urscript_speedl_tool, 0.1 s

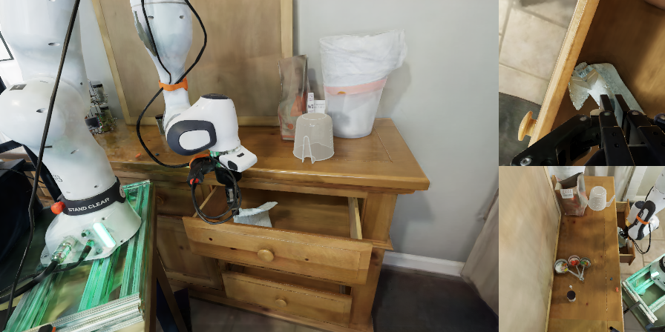R -88 458 590, 2 100 1, -7 -1 100, 9. Camera 355, -5 47 88, 100 10 0

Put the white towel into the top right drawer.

speedl(in_tool([-0.010, 0.009, 0.093, -0.03, -0.02, -0.44]), a=5)
rq_move(255)
